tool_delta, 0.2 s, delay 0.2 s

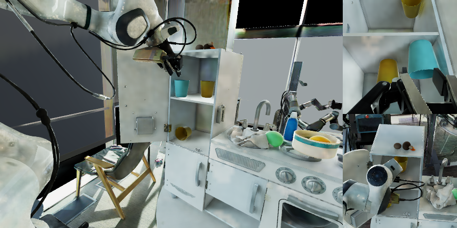R 15 6 757, 41 70 59, -79 -5 61, 42. Camera 282, 1 24 97, 100 -4 0

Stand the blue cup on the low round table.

R455494551500504503501
